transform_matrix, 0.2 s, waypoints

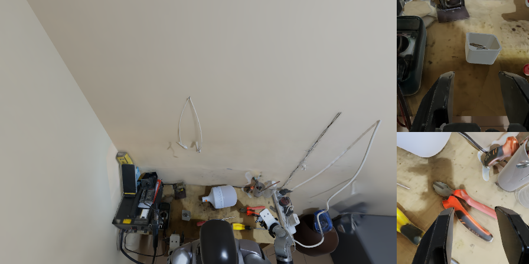R 181 -273 154, 74 19 -64, 46 -84 28, 34. L 119 171 93, 90 -10 -43, -12 -99 0, 36. Camera -97 63 1097, 69 -1 -72, -3 -100 -1
right matrix: 0.491 0.459 0.740 0.181 0.500 -0.844 0.192 -0.273 0.713 0.276 -0.644 0.154; gripper: 0.034
left matrix: 0.429 -0.115 0.896 0.119 -0.048 -0.993 -0.105 0.171 0.902 0.002 -0.431 0.093; gripper: 0.036

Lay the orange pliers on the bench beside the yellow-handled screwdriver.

right matrix: 0.495 0.468 0.732 0.178 0.494 -0.845 0.207 -0.269 0.715 0.259 -0.649 0.152; gripper: 0.036
